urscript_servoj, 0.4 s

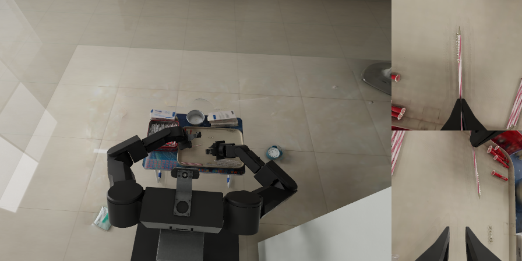R joints -36 39 54 -95 -4 44 19, 429 -104 53, 35 61 -71, 85 12 52, 17. L joints 50 -23 -68 83 53 -22 -69, 443 23 53, 9 -33 -94, -97 -25 0, 1. Camera -180 -43 1248, 52 2 -85, 7 -100 1
servoj([-0.6348, 0.6874, 0.9369, -1.6579, -0.0662, 0.7748, 0.3287]) # right
rq_move(212) # right
servoj([0.8801, -0.4063, -1.1866, 1.4506, 0.9330, -0.3895, -1.2075]) # left
rq_move(253) # left

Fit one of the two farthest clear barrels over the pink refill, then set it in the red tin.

servoj([-0.6537, 0.7785, 0.8881, -1.5848, -0.4465, 0.8966, 0.5580]) # right
rq_move(210) # right
servoj([0.8800, -0.4020, -1.1865, 1.4507, 0.9326, -0.3890, -1.2057]) # left
rq_move(255) # left
